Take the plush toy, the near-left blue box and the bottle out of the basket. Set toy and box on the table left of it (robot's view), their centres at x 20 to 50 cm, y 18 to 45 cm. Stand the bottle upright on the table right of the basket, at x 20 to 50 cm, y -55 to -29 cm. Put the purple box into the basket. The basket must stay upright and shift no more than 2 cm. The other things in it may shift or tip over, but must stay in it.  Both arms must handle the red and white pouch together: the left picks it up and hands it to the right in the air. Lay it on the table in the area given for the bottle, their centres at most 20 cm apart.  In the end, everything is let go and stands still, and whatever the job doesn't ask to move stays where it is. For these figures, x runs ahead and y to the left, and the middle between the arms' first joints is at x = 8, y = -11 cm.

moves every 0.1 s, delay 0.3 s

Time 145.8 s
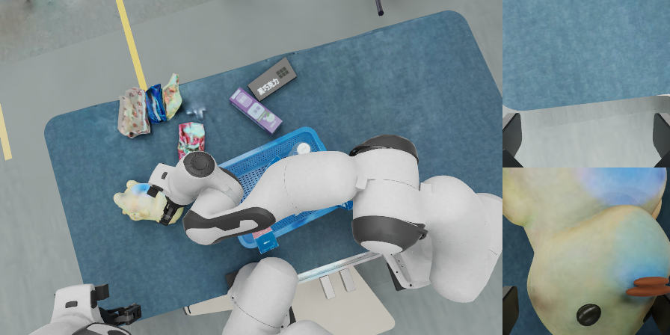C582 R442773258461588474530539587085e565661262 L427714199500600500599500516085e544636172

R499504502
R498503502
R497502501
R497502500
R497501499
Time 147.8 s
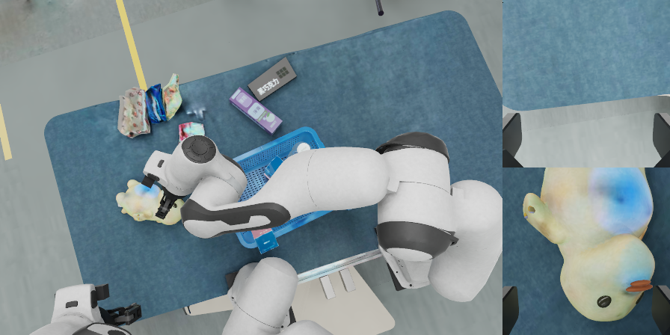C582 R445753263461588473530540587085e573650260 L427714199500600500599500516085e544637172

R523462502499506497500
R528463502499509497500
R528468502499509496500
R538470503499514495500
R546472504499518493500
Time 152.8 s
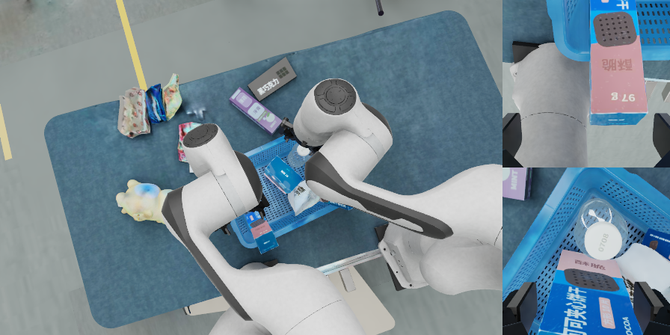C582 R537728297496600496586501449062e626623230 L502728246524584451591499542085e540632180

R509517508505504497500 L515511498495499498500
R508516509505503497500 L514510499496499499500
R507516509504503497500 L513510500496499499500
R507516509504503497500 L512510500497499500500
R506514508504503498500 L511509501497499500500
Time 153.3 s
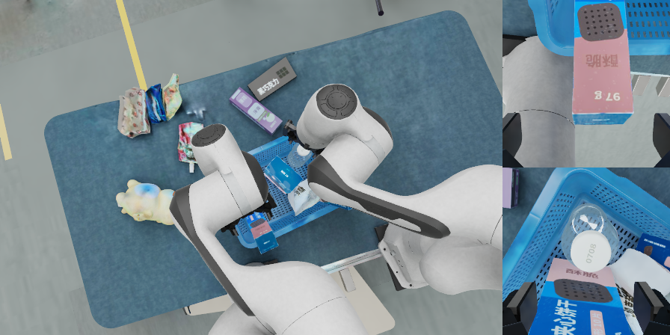C582 R539733297498600496585500447062e626623230 L507730245526582449590499543085e539632180

R506511508504503498500 L509508502497499500500
R506508508504503498500 L507506502497499500500
R506506507504503498500 L506504503
R506506507505503498500 L505504503
R506506507505503498500 L505504503
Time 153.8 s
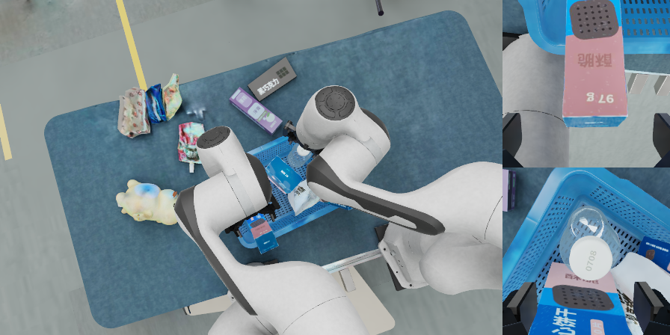C582 R539736297498600496585500447062e625623231 L509732244526581448590499543085e539632180

R505505506504502498500 L505504503
R504504503502501498500 L505503503
R501501501 L504503503
R500500501 L502501503
L501500503
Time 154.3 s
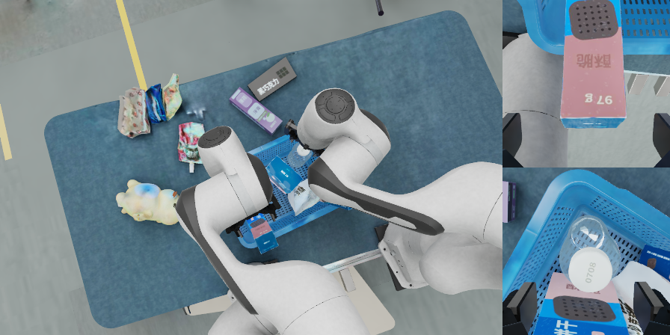C582 R541738299499600499583500445062e624623231 L509733244526581447590500544085e539632180

L500498502
L500496502
L499496502
L499497501
L499498499
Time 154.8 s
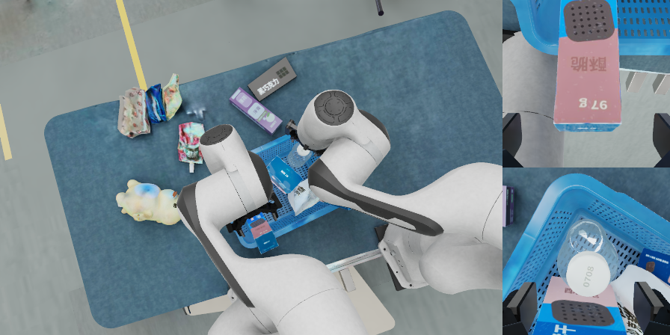C582 R541738299500600500583500445062e624623231 L510734245527580446590500544085e537631182

L499498498
L500499497
L500499497
L499499497
L499499498
L499499498
hold
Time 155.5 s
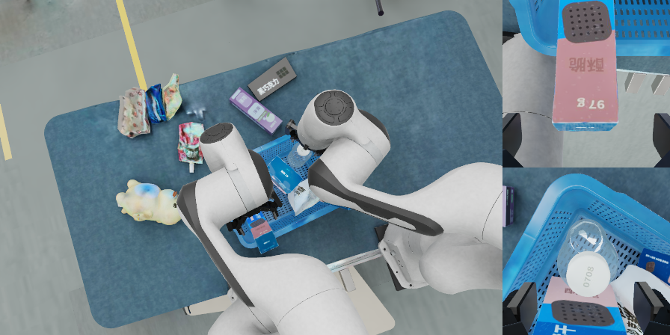C582 R541738299500600500583500445062e624623231 L510734245527580446590500544085e537630182

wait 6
R501502499 L500503497
R502504499 L501505494
R503511499 L505515488
R503516499 L507522483
R503518500 L509525482
R503520500 L510527484
R503519500 L509524487
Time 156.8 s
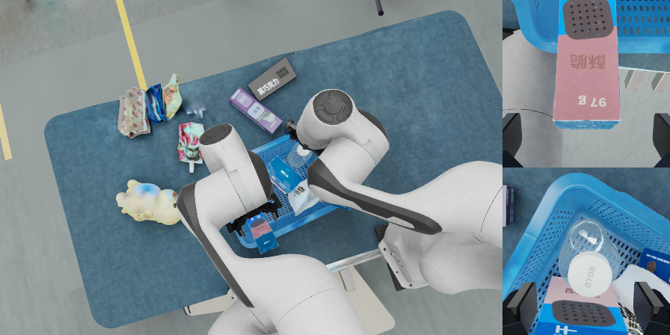C582 R541739299501600499583499445062e623623232 L511735243527579445590500545085e537631182

R503517499 L508521490503500501500
R503514499 L507518492503500501500
R503512499 L506516494503500501500
R503510499 L506515495503501501500
R503510499 L506515495503501501500
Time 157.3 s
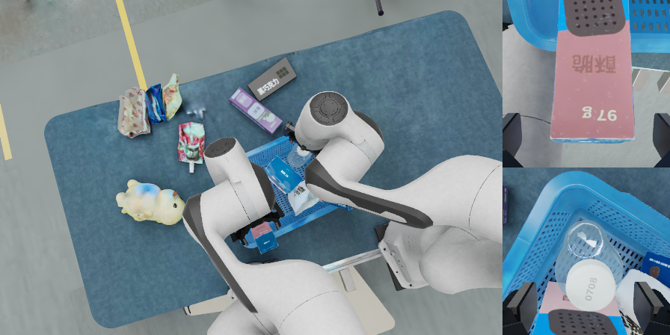C582 R541744300501600499583498445062e621623235 L513741238528578444589500545085e538631180

R503510499 L507515495503501501500
R503509499 L506513496503501501500
R503507498 L505511498503501501500
R503505498 L504508500503501501500
R503504499 L503507501503501501500e509505494
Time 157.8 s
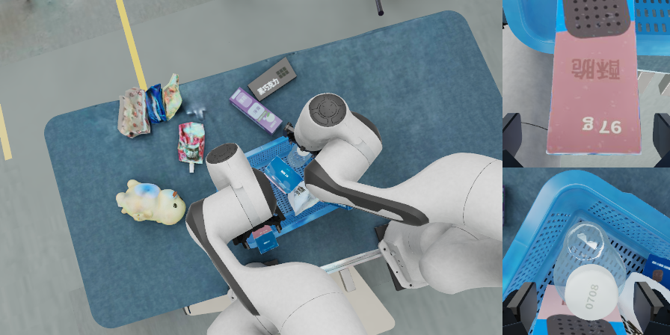C582 R541747300501600499584498445062e620623237 L514744236528578444589500546085e538632179

R502503499 L504506501503501501500e509505494
R502503499 L503506501503501501500
R503503498 L501505500503501501500
R503502498501501501460 L500504499502501500460
R502500499501501500460 L500503499502501499460
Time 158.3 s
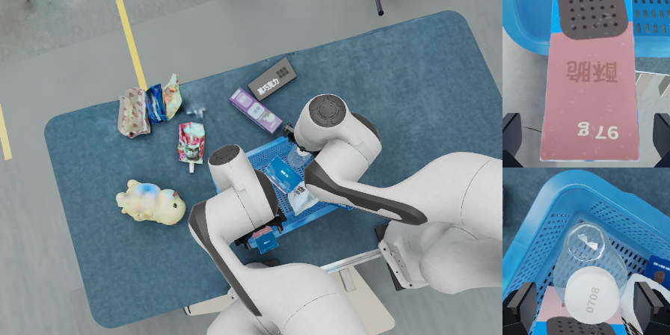C582 R541748300501600499584499445062e620623237 L515745236528579445589501545085e539632178

R501498499501501500460 L500501499501501499460
R501497500501501500460 L500501500500501499460
R500497500500500500467 L500500501500500499460
R500497500500500501467 L500500501499500499460
R500497500500500501467 L500500500499500499460
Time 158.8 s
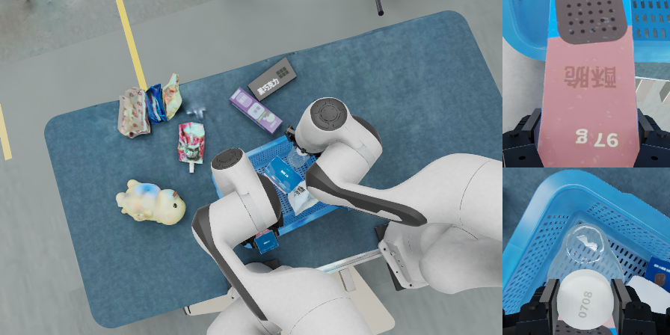C582 R542749299500600500583500444033e620623237 L515747236526580447589500545049e541633177

R500497500 L500500500499500499460
R500497500
R500497500
R500497500
R500497499
R500498499
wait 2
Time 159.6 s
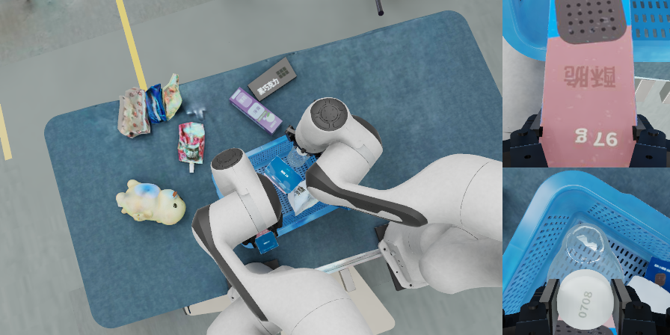C582 R542749299500600500583500444033e620623237 L515746236526580447590500545045e541634176

hold
hold
hold
hold
hold
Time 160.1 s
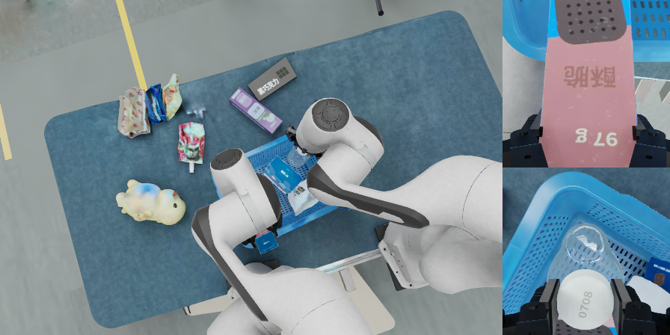C582 R542749299500600500583500444033e620623236 L515746236527580447590500545045e541634177

hold
hold
hold
hold
hold
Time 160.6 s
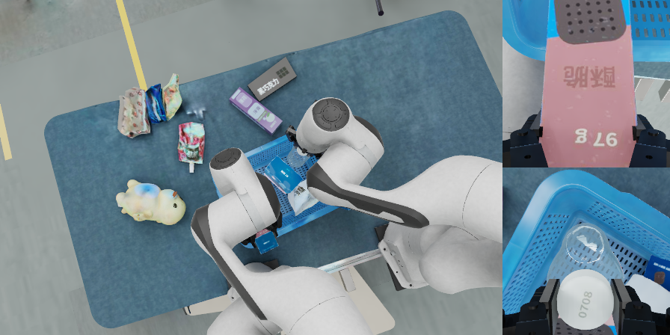C582 R542749299499600500583500444033e620623236 L515746236527580447589499545045e541633177

R500492500 L498494504
R500484500 L497488508
R500462500 L492470518
R500442500 L487452528
R499423500 L481436536
R499413499 L476427540
R507418499 L474424541
R515428500 L474424540
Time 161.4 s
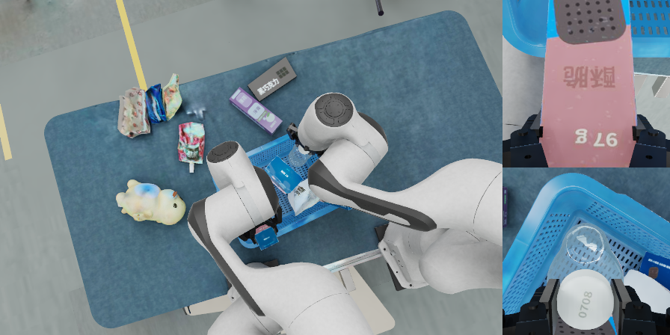C582 R542738300499600499583500444033e625623231 L514739241529580447589498545045e540632180

R529452502 L472436531497499502490
R540472503 L470447522496497502490
R542487504 L471459513495496501490
R547498504 L467471502493494501490
R551503504 L463479494492493500490
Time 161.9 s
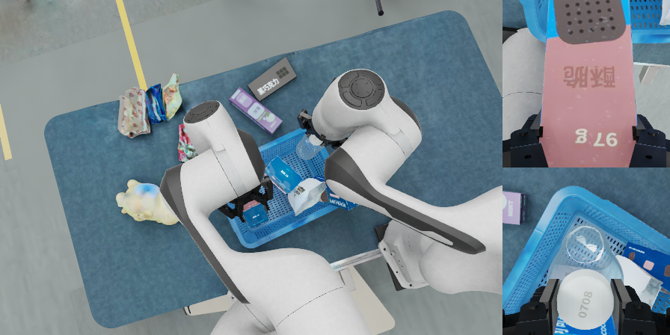C582 R546714300498600501583502445033e634624221 L506717254529580448589496545044e536630186

R554505504 L460484489492492500490
R545503503502501497490 L468487489493493500490
R546505504502501497490 L467491485493493500490
R548506505503500496490 L465495481492493500490
R554509506503500496490 L461497477491492499490
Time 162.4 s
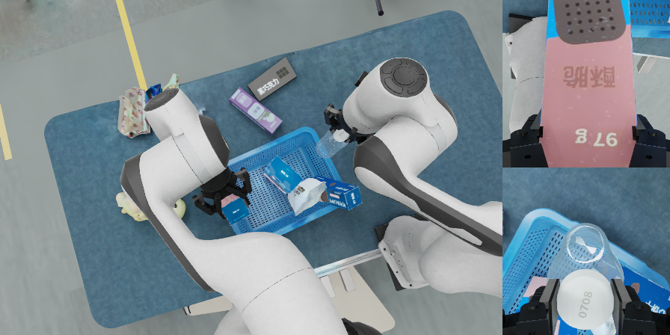C582 R561713301497600498583501445033e640626214 L495711255537576446586495552044e528626194

R546507506503500496490 L469496480492494500490
R546510506503501497490 L470499478492493499490
R547513506503501497490 L471503476492493498490
R550516507503500496490 L469506472492493498490
R543513507503500497490 L474504475493494499490
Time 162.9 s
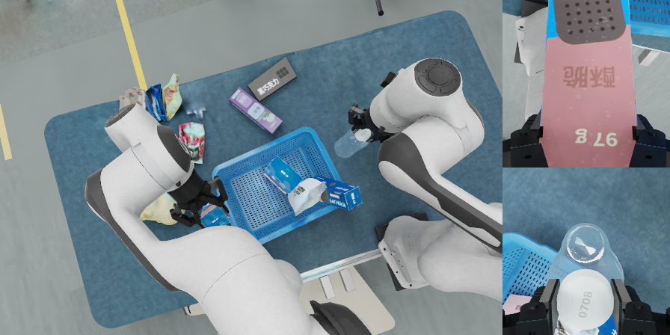C582 R576717302497600497583501445033e645629207 L483714249547569445578496562044e520625200

R543515508503500497490 L476508474493494499490
R543517508504501497490 L477512473493495499490
R547520509504501497490 L476517471493495500490
R540516507504501497490 L481514476494496501490
R539520506503500497490 L482519478495496501490
